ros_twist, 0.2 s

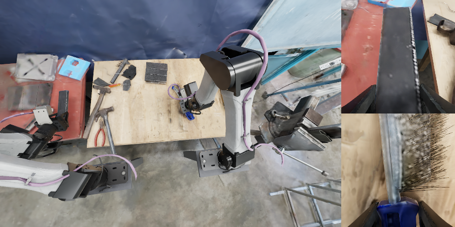R 302 -159 18, 30 10 -95, 28 -96 -1, 38. L 293 481 99, 82 -3 -57, 0 -100 5, 42. Camera 63 2 741, 26 -9 -96, -13 -99 6

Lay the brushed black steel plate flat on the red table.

right_twist: {linear: {x: 0.000, y: -0.003, z: 0.001}, angular: {x: 0.01, y: 0.00, z: -0.01}}
right_gripper: {position: 0.000}
left_twist: {linear: {x: 0.001, y: 0.051, z: -0.076}, angular: {x: 0.16, y: 0.05, z: -0.02}}
left_gripper: {position: 0.000}
